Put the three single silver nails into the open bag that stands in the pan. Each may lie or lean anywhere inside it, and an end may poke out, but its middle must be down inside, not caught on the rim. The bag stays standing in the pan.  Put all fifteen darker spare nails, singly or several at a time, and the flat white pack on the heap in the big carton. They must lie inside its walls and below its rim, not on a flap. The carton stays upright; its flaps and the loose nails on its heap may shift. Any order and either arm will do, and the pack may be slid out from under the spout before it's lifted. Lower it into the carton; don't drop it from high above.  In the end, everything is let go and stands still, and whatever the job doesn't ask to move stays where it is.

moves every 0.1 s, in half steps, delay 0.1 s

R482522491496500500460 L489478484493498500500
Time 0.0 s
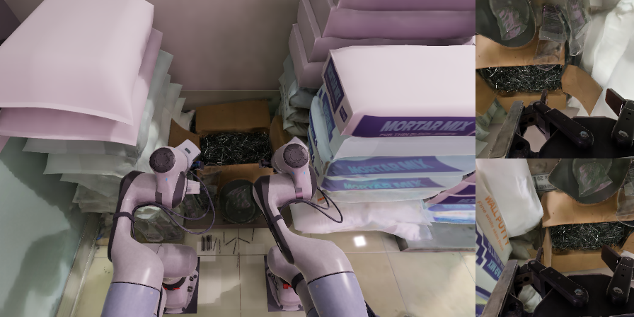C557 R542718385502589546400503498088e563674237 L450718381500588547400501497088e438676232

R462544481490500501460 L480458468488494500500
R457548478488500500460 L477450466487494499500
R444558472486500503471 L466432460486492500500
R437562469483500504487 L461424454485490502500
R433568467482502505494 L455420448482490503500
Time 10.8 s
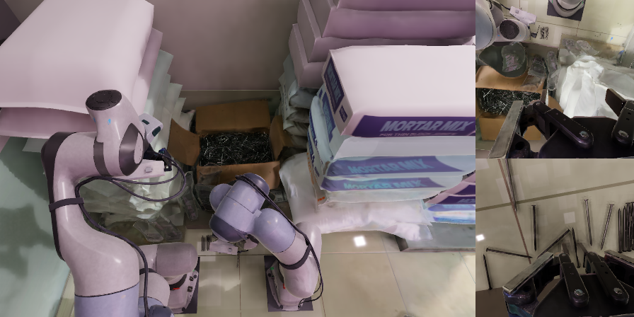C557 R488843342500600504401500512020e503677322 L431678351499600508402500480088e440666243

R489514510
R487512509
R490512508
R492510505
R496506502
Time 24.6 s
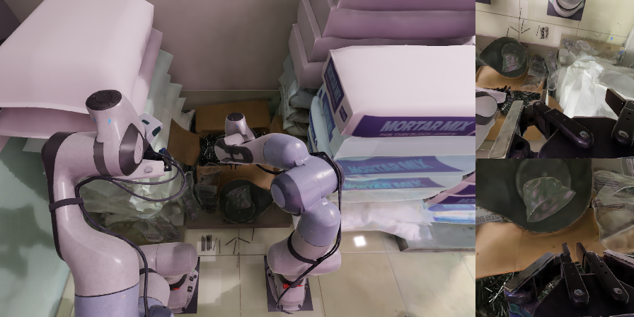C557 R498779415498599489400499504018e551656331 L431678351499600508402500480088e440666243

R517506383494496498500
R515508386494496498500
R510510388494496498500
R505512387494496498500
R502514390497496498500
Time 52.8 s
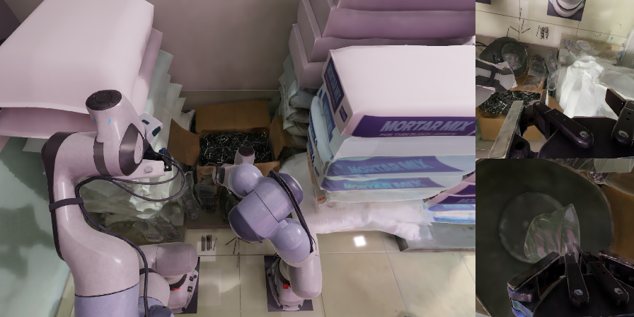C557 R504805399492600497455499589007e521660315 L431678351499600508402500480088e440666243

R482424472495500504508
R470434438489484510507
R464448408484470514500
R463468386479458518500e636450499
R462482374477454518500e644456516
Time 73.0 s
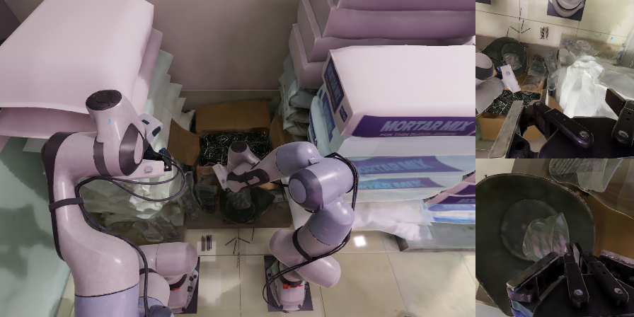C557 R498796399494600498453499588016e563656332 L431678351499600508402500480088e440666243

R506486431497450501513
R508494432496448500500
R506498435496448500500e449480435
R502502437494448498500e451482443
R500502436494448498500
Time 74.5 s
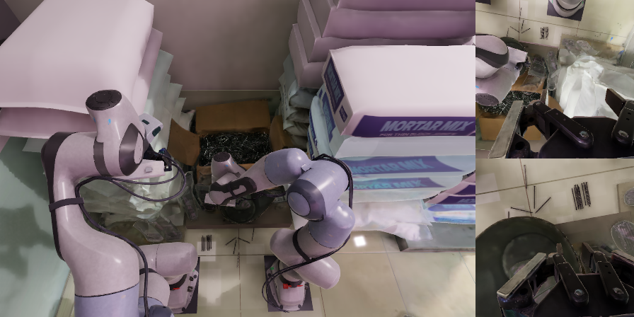C557 R483795367498597477400500509035e558655329 L431678351499600508402500480088e440666243

R459538441498470503500
R459548445509480501500
R460556451518490502500
R463566450523496501500
R467578451524498499500
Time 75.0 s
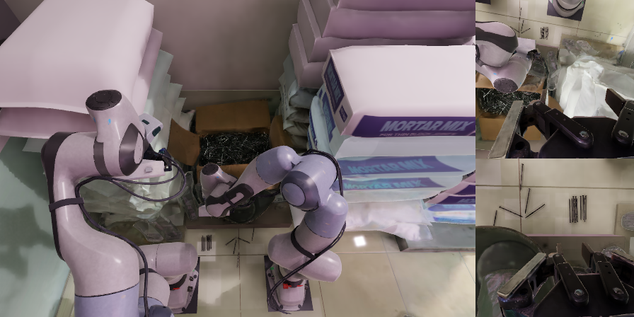C557 R474803358500598481400498493035e553659337 L431678351499600508402500480088e440666243

R471582456526498500500
R473584461526500500500
R475588468521500501500
R481592474516500501500
R483580487512500500500e417542511
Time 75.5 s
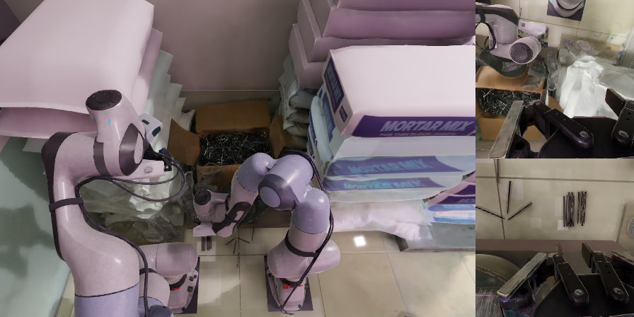C557 R468819350500600499400500493035e538664339 L431678351499600508402500480088e440666243

R483576496507500500500e427548518
R485570502
R488562504
R491550504
R492542505
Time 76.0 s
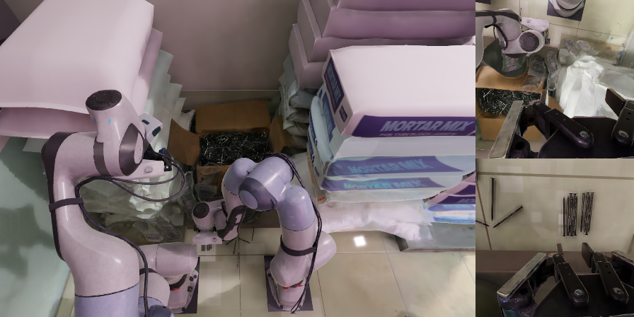C557 R466832348501600504400501492035e525672342 L431678351499600508402500480088e440666243

R492532505
R493526503
R493522503
R494518501
R494516501
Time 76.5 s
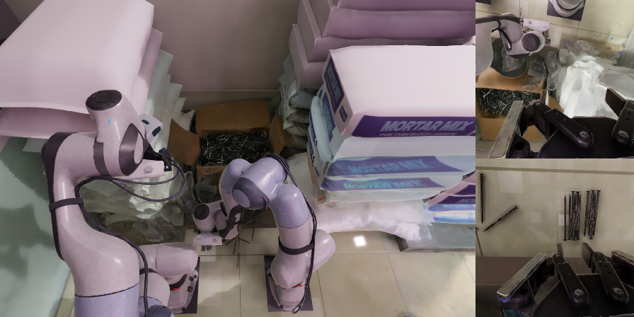C557 R466839349501600503400501492035e521677345 L431678351499600508402500480088e440666243

R494514501
R496514500
R496510500
R496506500
R496502500
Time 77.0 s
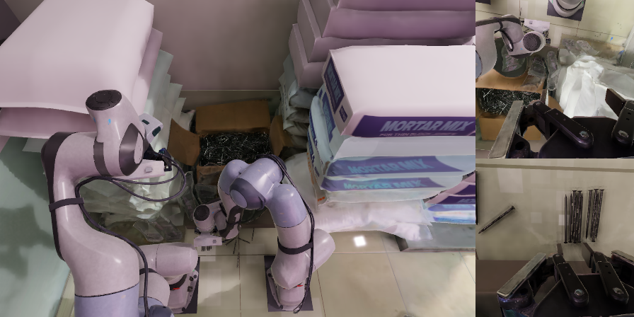C557 R466842349501600503400501492035e519679345 L431678351499600508402500480088e440666243

R497498501
R497498501
hold
hold
hold
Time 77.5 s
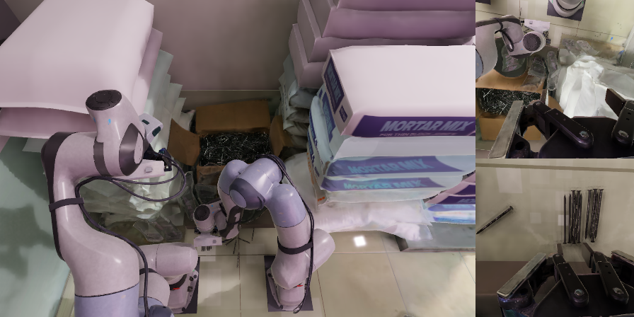C557 R465842349500600503400501492035e519680346 L431678351499600508402500480088e440666243

hold
R499502502
R497508501
R497510501
R497514501
R498514499
R498514499
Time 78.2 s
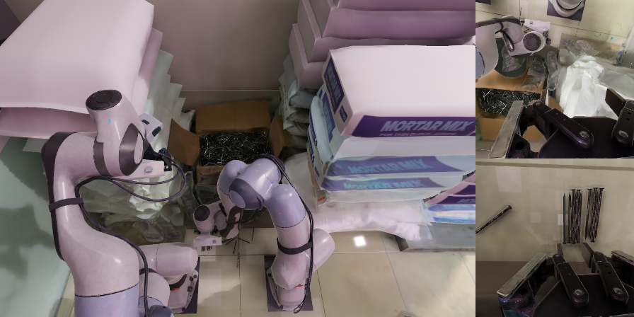C557 R465843349500600504400500492035e518680346 L431678351499600508402500480088e440666243

R498512499
R498510499
R499508502
R499506502
R500504500
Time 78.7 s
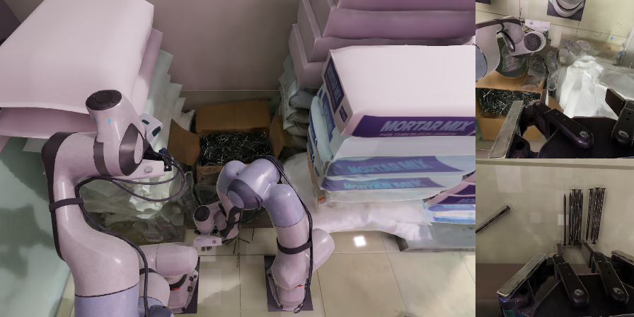C557 R465844349500600504400501492035e517682346 L431678351499600508402500480088e440666243

R498504499
hold
hold
hold
hold
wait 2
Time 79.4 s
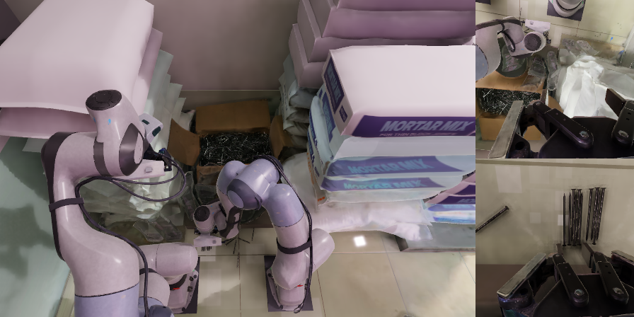C557 R465845349500600503400500492035e517682346 L431678351499600508402500480088e440666243

R502500497
R502500494
R502500489
R502500485
R504500479
R506500475
R507498474
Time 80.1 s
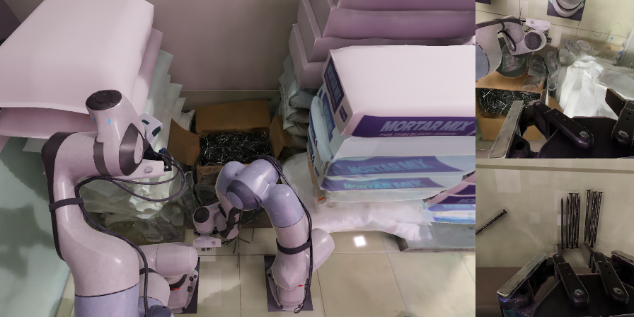C557 R464845348500600504400500493035e516682346 L431678351499600508402500480088e440666243

R511498471
R514498471
R516498467
R519498467
R521498463
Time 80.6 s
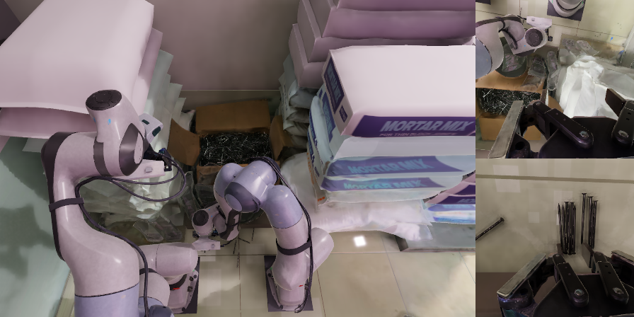C557 R463845345499600504400499492035e515682344 L431678351499600508402500480088e440666243

R522498469
R500500500500500500500
hold
hold
hold
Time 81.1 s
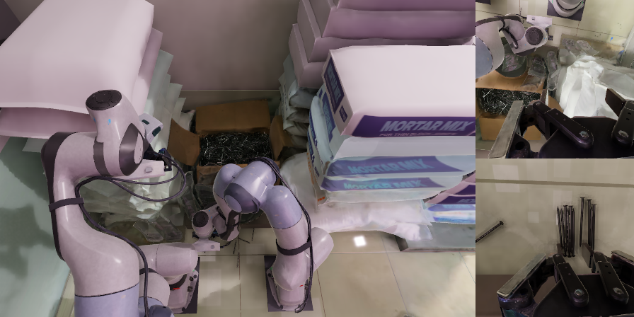C557 R463845344499600505400499492035e514682344 L431678351499600508402500480088e440666243

R500500500500500500516
R500500500500500500516
R500500500500500500515
hold
hold
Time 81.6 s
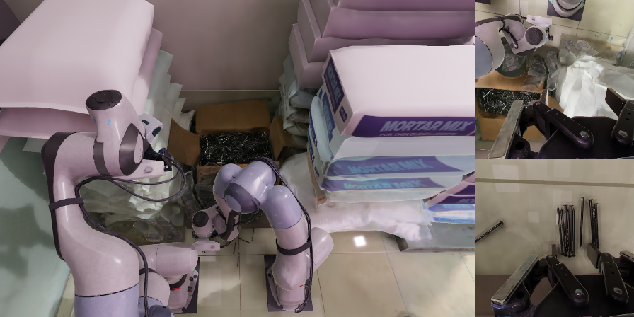C557 R463845344499600505400499492051e514682344 L431678351499600508402500480088e440666243

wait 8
R502496501
R502494501
R501492498498500499489
R502490497497498498489
R503490492497498498490
R506490487
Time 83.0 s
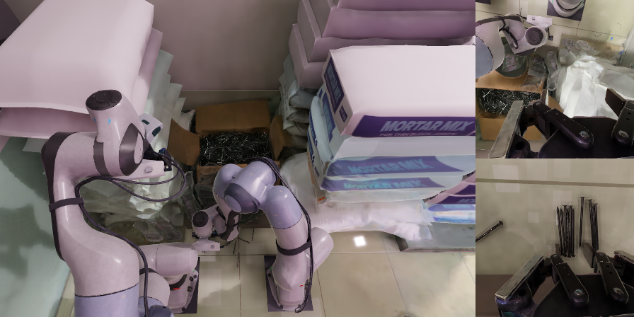C557 R462845344499600504400499492041e514682344 L431678351499600508402500480088e440666243

R508490484
R510490480
R513492475
R515492472
R517492470
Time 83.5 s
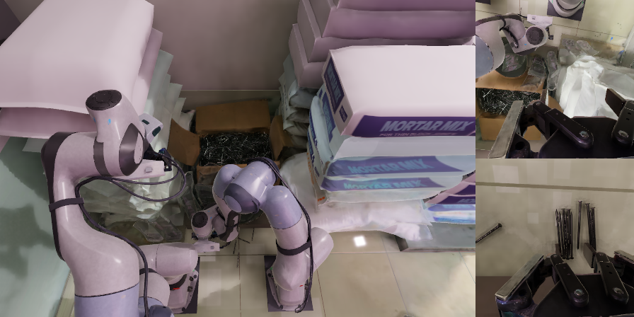C557 R462845343499600504400499491041e514682343 L431678351499600508402500480088e440666243

R515492472
R515492476
R515494481
R515494484
R516496486
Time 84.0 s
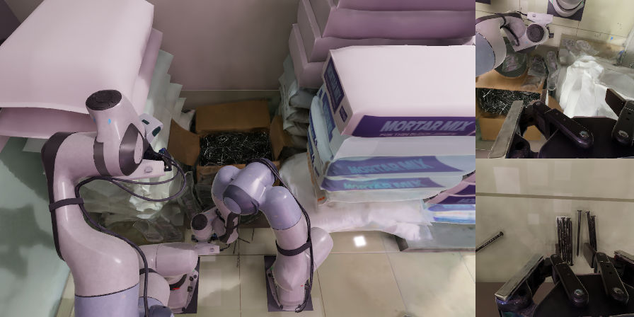C557 R462845340499600503400499491041e513682343 L431678351499600508402500480088e440666243

R517496487
R517496487
R516496489
R516496489
R516496489
R516496489
R516496489
R516496489
R516492489
R516490489
R517486487
R519484486
R521484485
R523482482
R525482480
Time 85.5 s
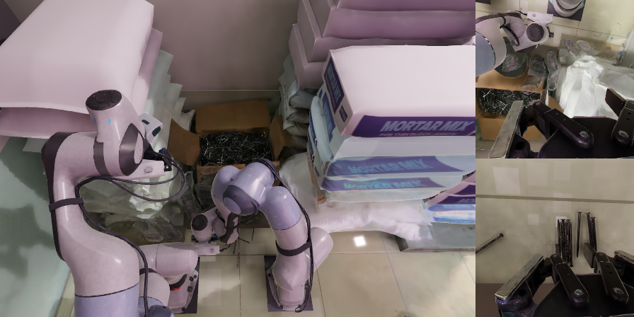C557 R462845339499600503400499491041e513682342 L431678351499600508402500480088e440666243

R526482481
R525484483
R524484485
R524484489
R523484491
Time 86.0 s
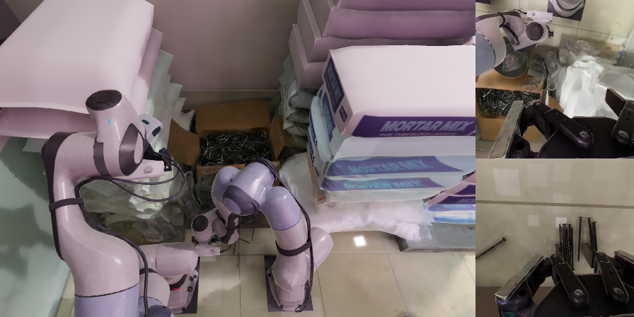C557 R463845338499600502400499491041e513682342 L431678351499600508402500480088e440666243

R521484492
R521484492
R519484496
R512484500
R502486504
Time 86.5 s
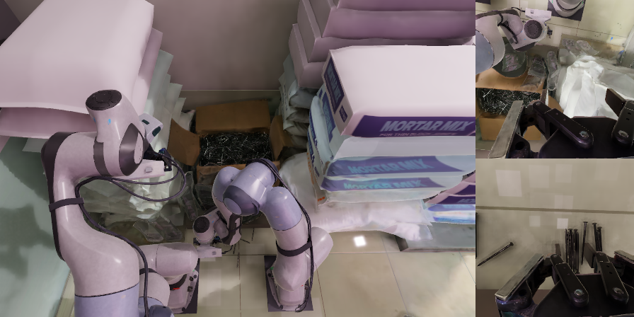C557 R466845336500600502400500491041e513681342 L431678351499600508402500480088e440666243

R497490505
R497496505
hold
R499504502
R500506500
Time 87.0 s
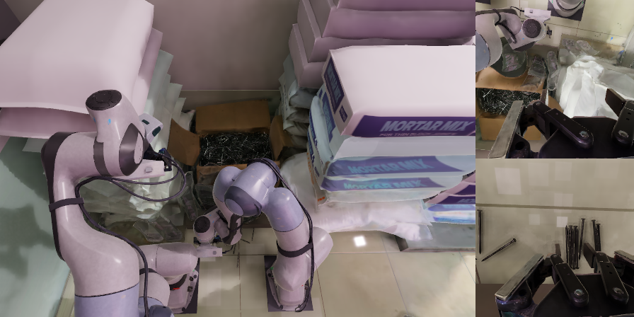C557 R466842337499600503400500491041e514679340 L431678351499600508402500480088e440666243

R500504500
R498504499
R498504499
R498504499
R500504500
R500504500
R500504500
R498504499
R498504499
R498504499
R498504499
R498504499
R498504499
R493504496
R487504494
R487506494
R488508497
R488510500
R490512501
R490512501
